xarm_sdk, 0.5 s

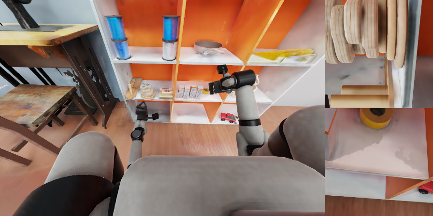R 585 -282 -120, 73 -14 -67, 1 -97 22, 89. L 574 187 -270, 100 -2 2, 2 1 -100, 69. Base. Camera 61 58 241, 70 0 -72, 0 -100 1
right.set_servo_cartesian([584.9, -281.6, -120.5, 161.6, -45.2, 14.1])
right.set_gripper_position(839)
left.set_servo_cartesian([574.3, 186.6, -270.1, -88.9, 0.8, -91.3])
left.set_gripper_position(648)
base.move(0.0, 0.0, 0.0)

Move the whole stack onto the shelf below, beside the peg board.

right.set_servo_cartesian([584.8, -281.6, -120.6, 161.5, -45.1, 14.1])
left.set_servo_cartesian([573.6, 184.5, -272.9, -89.6, 0.6, -91.6])
left.set_gripper_position(665)
base.move(-0.3, 0.2, 0.0)
